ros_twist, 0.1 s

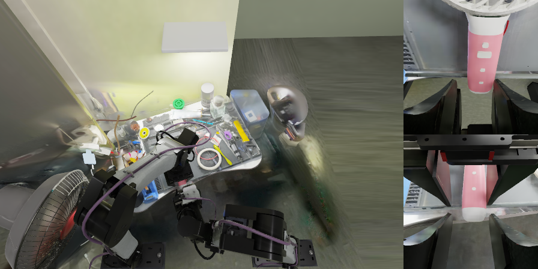R 213 88 26, 93 33 -17, 33 -94 -5, 43. L 246 102 30, 11 9 -99, 34 -94 -5, 43. Camera -11 14 860, 48 0 -88, -2 -100 -1

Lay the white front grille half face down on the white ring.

right_twist: {linear: {x: 0.002, y: 0.003, z: 0.004}, angular: {x: 0.00, y: 0.00, z: 0.00}}
right_gripper: {position: 0.036}
left_twist: {linear: {x: 0.000, y: 0.000, z: 0.000}, angular: {x: -0.05, y: -0.01, z: 0.01}}
left_gripper: {position: 0.036}
